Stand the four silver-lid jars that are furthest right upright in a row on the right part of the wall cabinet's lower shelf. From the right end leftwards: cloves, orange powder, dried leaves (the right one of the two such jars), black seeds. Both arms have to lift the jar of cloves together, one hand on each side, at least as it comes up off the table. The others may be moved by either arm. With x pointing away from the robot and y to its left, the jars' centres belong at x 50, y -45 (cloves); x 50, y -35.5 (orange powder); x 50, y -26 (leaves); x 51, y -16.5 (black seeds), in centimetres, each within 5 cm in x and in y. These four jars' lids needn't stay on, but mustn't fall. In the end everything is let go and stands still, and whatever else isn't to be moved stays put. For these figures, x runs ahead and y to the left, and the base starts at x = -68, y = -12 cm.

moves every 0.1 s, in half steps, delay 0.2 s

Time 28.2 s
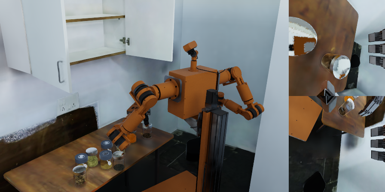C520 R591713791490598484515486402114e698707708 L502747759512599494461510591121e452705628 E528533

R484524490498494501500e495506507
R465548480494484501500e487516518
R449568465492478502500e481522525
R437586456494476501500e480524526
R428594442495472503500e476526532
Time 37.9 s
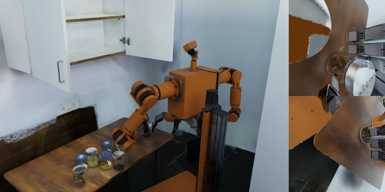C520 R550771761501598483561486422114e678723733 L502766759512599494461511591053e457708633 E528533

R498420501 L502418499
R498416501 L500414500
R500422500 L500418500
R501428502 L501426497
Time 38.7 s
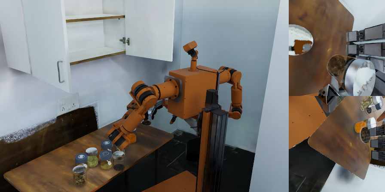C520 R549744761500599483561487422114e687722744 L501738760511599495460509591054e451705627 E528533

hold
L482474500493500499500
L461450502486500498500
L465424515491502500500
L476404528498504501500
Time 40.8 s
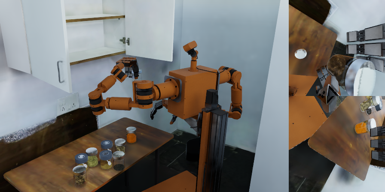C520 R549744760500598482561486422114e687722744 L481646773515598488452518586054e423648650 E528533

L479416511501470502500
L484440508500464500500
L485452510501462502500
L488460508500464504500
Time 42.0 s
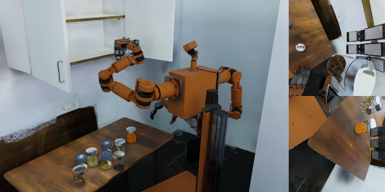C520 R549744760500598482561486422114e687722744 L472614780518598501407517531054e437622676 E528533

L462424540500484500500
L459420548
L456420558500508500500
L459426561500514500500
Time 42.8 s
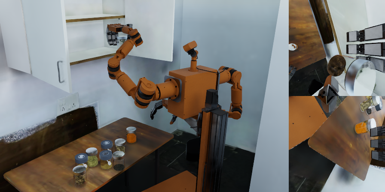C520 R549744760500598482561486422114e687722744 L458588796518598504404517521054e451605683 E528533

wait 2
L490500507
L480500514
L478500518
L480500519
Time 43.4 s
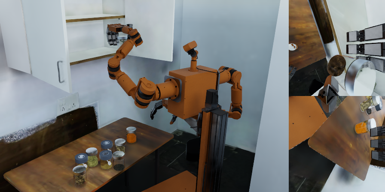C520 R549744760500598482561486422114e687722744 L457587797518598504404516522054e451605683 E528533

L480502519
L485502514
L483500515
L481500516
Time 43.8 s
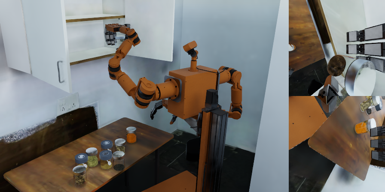C520 R549744760500598482561486422114e687722744 L452588801518598504404517522054e452606684 E528533

L480502517498498501500
L480502519
L480500519
L485500514
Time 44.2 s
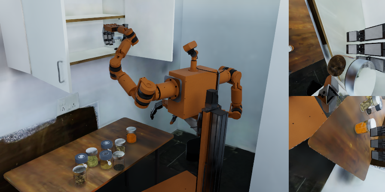C520 R549744760500598482561486422114e687722744 L447588805517598503404516521054e454606686 E528533

L485502514
L482500518
L480500519
L480502519
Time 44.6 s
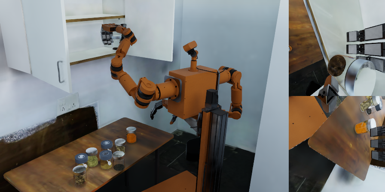C520 R549744760500598482561486422114e687722744 L444588809517598503404516521054e456606688 E528533

L480502519
L485500514
L488506513
L488510513
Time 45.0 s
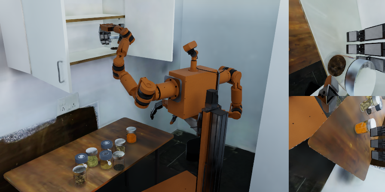C520 R549744760500598482561486422114e687722744 L440588812517598503404516521054e459606690 E528533

L491512509
L496514504
L501508497500500500525
L503502492500500500525
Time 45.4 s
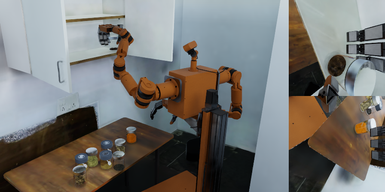C520 R549744760500598482561486422114e687722744 L438591814517598503404516521054e459607691 E528533

L501500493500500500518
L502500495500500500513
L502500495
L501500497
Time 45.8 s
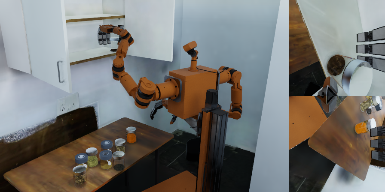C520 R549744760500598482561486422114e687722744 L439591813517598503404516522088e458607690 E528533

L473482482
L445462467
L462474479
L493492495
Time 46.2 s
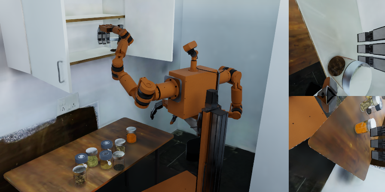C520 R549744760500598482561486422114e687722744 L436589811517599503404516522089e457607689 E528533

hold
hold
hold
hold
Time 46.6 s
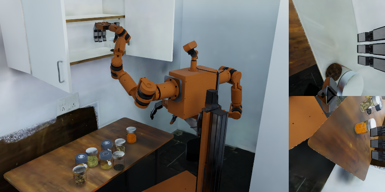C520 R549744760500598482562486422114e687722744 L431585808517599504403516520089e455605687 E528533

L498500501e496502497
L495502498503504501500e484506490
L490504494505510502500e464516478
L485508488506512504500e451522469
L480510479508514503500e441530458
L479512468511518504500e432538445
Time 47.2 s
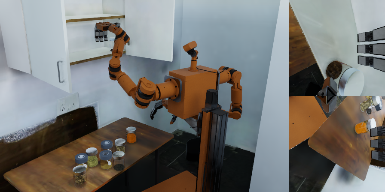C520 R549744760500598482561486422114e687722744 L432586808516599506405514527089e451607684 E528533

L488516459513522504500e428544433
L491522446513522504500e427550423
L498528434512522505500e433552413
L507530420512524505500e438556401
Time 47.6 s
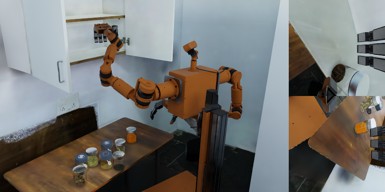C520 R549744760500598482561486422114e687722744 L430589801514598512409508542089e437616672 E528533

L522534410513526507500e446558395
L535540401511526508500e456558388
L546544396509524509500e469554386
L553546392509524509500e479550385
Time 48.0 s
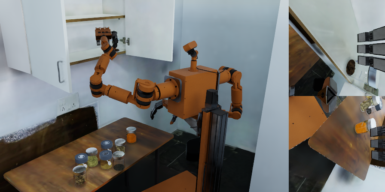C520 R549744760500598482561486422114e687722744 L435596781512598519420498560089e424629649 E528533

L563548394506524508500e490544388
L564546400504522507500e500536399
L567544407502520508500e505530408
L564540418501516506500e510522419
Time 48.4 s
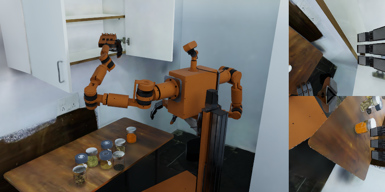C520 R549744760500598482561486422114e687722744 L450606758510597522433490574089e421638626 E528533

L553534433500514504500e511516434
L538526451500510504500e510512453
L524514472e507508474
L506506490e504502489
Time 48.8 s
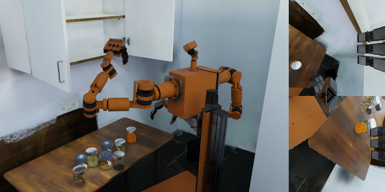C520 R549744760500598482561486422114e687722744 L461613745508597521441487580089e422642613 E528533

hold
hold
hold
hold
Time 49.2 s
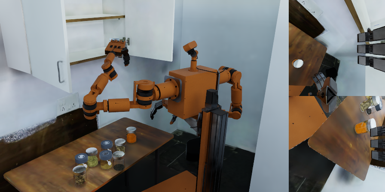C520 R549744760500598482561486422114e687722744 L463614742508597521442487581089e423643610 E528533

L499504503e500502500
L497518508498502501500e498506505
L495538516496504502500e498512510
L494556523494504501500e498520514
L494576528493504504500e497530517
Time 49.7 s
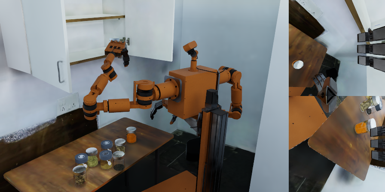C520 R549744760500598482561486422114e687722744 L462617743507598521443487581089e423644610 E528533

L496592531492506502500e500538518
L496604531493506499500e503546519
L497618530492506497500e505554515
L499634530492506497500e509558513
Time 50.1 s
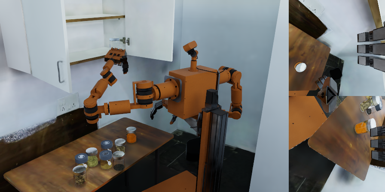C520 R549743760500598482561486422114e687722744 L460634749505599516446489583089e423651614 E528533

L503640523492506497500e513566509
L505648515491504496500e521572503
L507658510495502498500e528576497
L513660500495500494500e535578489
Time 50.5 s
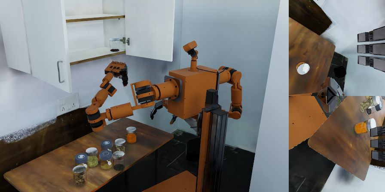C520 R549743760500598482561486422114e687722744 L459666755507599509449495586089e426667616 E528533

L520662490491498491500e542578481
L520658481492494493500e546574477
L521654471495492494500e551566468
L527646464494492492500e553560464
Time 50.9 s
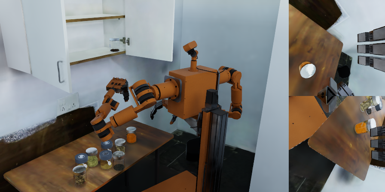C520 R549743760500598482561486422114e687722744 L461695755509599506448499585089e433681614 E528533

L526638458492492493500e555552463
L526626453493492495500e554544461
L525612452492490497500e552536460
L524594454492490497500e545528466
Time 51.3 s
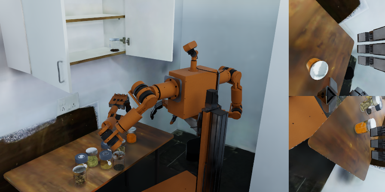C520 R549743760500598482561486422114e687722744 L466729746512599502442506581089e445693606 E528533

L520574461494492496500e537518472
L514552470496496497500e528512479
L509528482e516506487
L503512492e506502495
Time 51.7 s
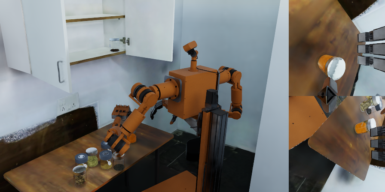C520 R549743760500598482561486422114e687722744 L469744739513599498438510578089e452698600 E528533

hold
hold
hold
hold
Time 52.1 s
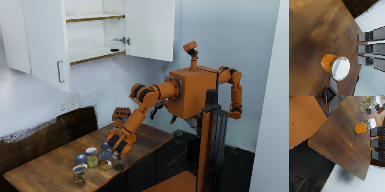C520 R549743760500598482561486422114e687722744 L470746737513599498437510577089e454699599 E528533

L505510497498498501500
L511520495
L512524492
L508516494
L504516498
L500524500
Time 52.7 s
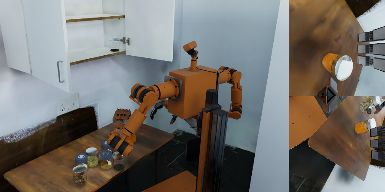C520 R549743760500598482561486422114e687722744 L471750736513599498437510577089e456701599 E528533

L500528500
L500528500
L501528502
L501520502
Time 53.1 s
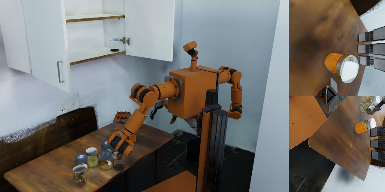C520 R549743760500598482561486422114e687722744 L472756736513599498436510577089e457702600 E528533

L500520500
L500526500
L500526500
L500526500
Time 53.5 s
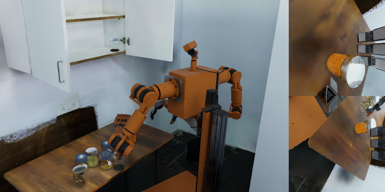C520 R549743760500598482561486422114e687722744 L472762736513599498436510576089e457703602 E528533

L500528500
L500522500
L501508502499500498475
L500500504499500498475
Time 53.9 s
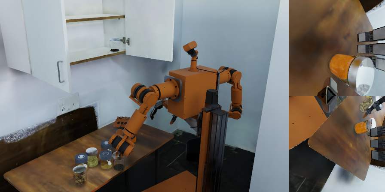C520 R549743760500598482561486422114e687722744 L471768736513599497436511576089e458704604 E528533

L500500504500500500494
L500498504501500502490
hold
L499500503
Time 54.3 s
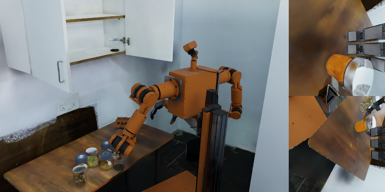C520 R549743760500598482561486422114e687722744 L472767736514599497437511577053e458704605 E528533

L501466502497500499500
L500430500494500496500
L502404499493500495500
L497394499492500497500
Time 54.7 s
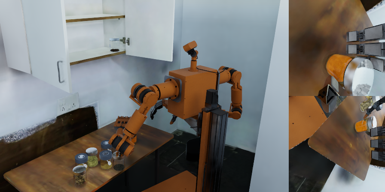C520 R549743760500598482561486422114e687722744 L473764737514599495437513576053e458704604 E528533

L501392497
L500390500
L500436500
L501486497
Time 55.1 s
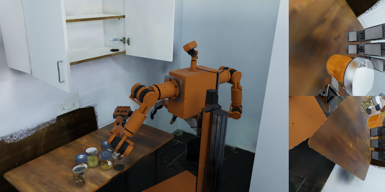C520 R549743760500598482561486422114e687722744 L472740737515598491437516576053e456701598 E528533

hold
hold
hold
hold
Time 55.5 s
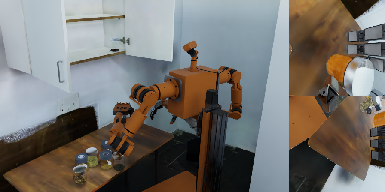C520 R549743760500598482561486422114e687722744 L472736736515598491437517576053e456700598 E528533

L492460529500504500500
L486422556500510500500
L481406565503512501500
L482406563501510502500
L484406557501508502500
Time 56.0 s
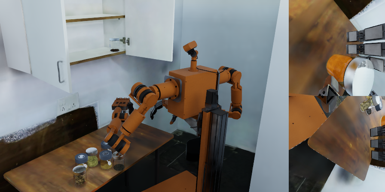C520 R549743760500598482562486422114e687722744 L470723746516598491442517579053e448697607 E528533

L486402556503508501500
L487396554501506502500
L492400547501504502500
L499394538
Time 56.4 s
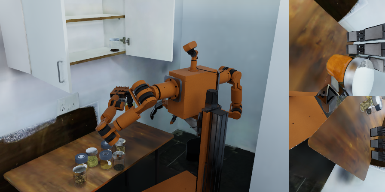C520 R549743760500598482561486422114e687722744 L468706756515598490446517582054e437689620 E528533

L506390530
L511390526e482468558
L513390521e485466559
L512390519501496502500
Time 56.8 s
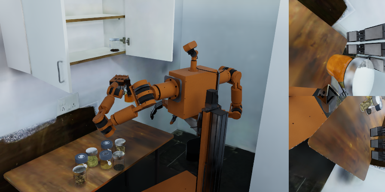C520 R549743760500598482561486422114e687722744 L468680764515598490447517583054e431681634 E528533

L513390518500494500500
L513390516501492502500
L513388512501490502500
L509388509501486502500
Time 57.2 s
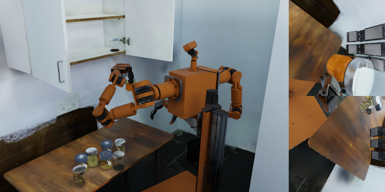C520 R549743760500598482561486422114e687722744 L471660767515598490444517581054e429674646 E528533

L507388505501486502500
L502394504501478502500
L498400501501472502500
L487424502499466503500
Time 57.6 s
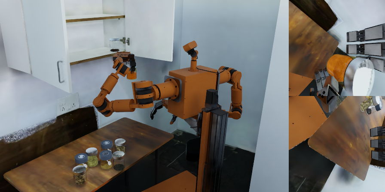C520 R549743760500598482561486422114e687722744 L473636769516598492436517575054e429662659 E528533

L487438505501464502500
L482448505501462502500
L480452505501462502500
L477446507501462502500
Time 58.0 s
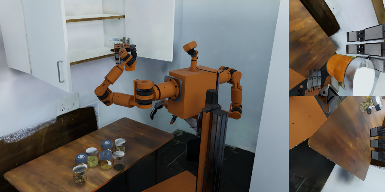C520 R549743760500598482561486422114e687722744 L470620770518598496417517553054e431645671 E528533

L471442510501462502500
L459428516501468502500
L447418520500474500500
L433418523500482500500
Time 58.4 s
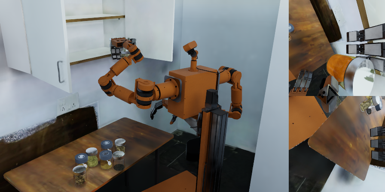C520 R549743760500598482561486422114e687722744 L464608773517599501406516530054e436631678 E528533

L425426525500492500500
L420432527
L413436528502496499500
L450464516
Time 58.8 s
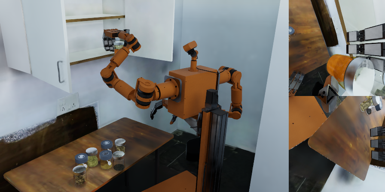C520 R549743760500598482561486422114e687722744 L450594777517599502404516522054e440621679 E528533

L490490503
hold
hold
hold
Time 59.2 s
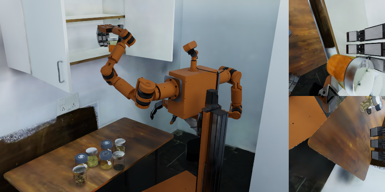C520 R549743760500598482561486422114e687722744 L441587780517598503403516520054e440617678 E528533

hold
L490500507
L481502516
L479502520
L478502518
L480502519
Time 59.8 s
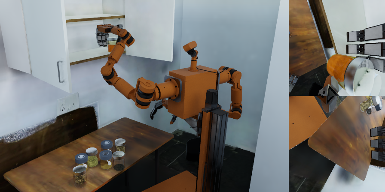C520 R549743760500598482561486422114e687722744 L439587782517598504403516520054e440617679 E528533

L480502519
L480502519
L486500512500502500500
L488500513
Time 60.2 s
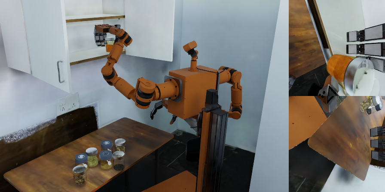C520 R549743760500598482561486422114e687722744 L434588786517598504403516520054e441617679 E528533

L482502518
L479502520
L479502517
L479502517
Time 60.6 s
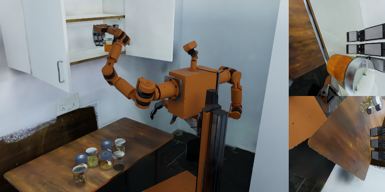C520 R549743760500598482561486422114e687722744 L431588789517598503404516521054e442617680 E528533

L480500519
L480500519
L488500513
L489506510
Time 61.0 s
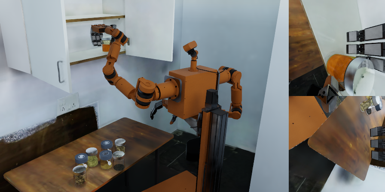C520 R549743760500598482561486422114e687722744 L425588793517598503404516521054e443617682 E528533

L488510511
L491514509
L496514504
L499508498498500501525
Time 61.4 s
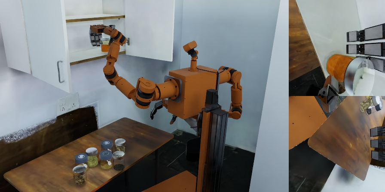C520 R549743760500598482561486422114e687722744 L423590795517598503404516521054e444617682 E528533

L504502494498500501525
L504500494500500500518
L504500494500500500513
L502502495
